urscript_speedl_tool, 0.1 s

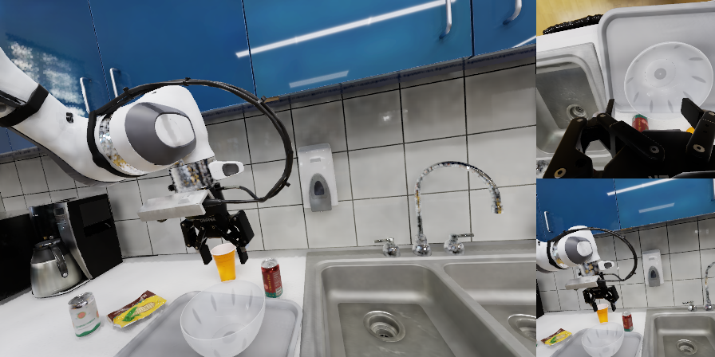R -117 206 418, 12 99 9, -93 8 36, 88. Camera 430, -2 11 99, 99 14 0

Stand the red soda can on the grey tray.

speedl(in_tool([-0.125, 0.004, 0.078, -0.06, 0.09, -0.01]), a=5)
rq_move(0)
